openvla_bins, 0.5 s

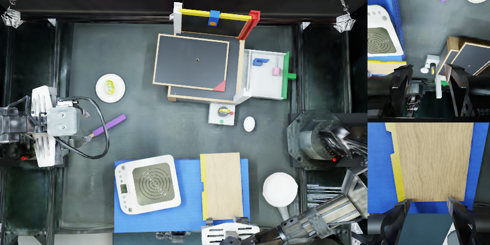R 118 293 727, -4 7 100, 100 -1 4, 64. L -223 9 549, 47 1 88, -12 -99 8, 45. Camera 848, 2 -8 -100

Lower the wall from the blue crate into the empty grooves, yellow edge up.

128 116 129 128 128 128 255 128 128 128 128 128 128 184
